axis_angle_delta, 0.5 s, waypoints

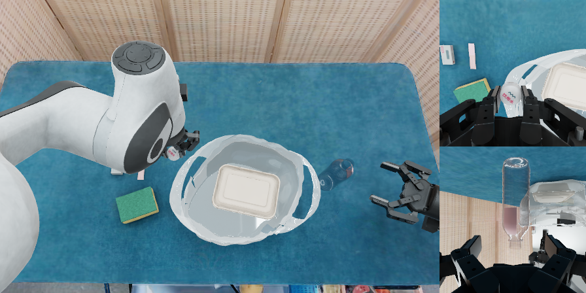R 443 -385 145, 40 89 -22, -91 40 -2, 85. L 465 112 201, -2 0 -100, 10 -99 0, 28. Camera 217 -9 848, 38 2 -92, 7 -100 1

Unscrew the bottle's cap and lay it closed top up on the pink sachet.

right position: -0.5 0.0 1.0; rotation: 0.73 0.52 0.45 1.6; gripper: 8.5
left position: 0.6 6.8 -3.0; rotation: -0.16 -0.54 -0.83 1.4; gripper: 0.0
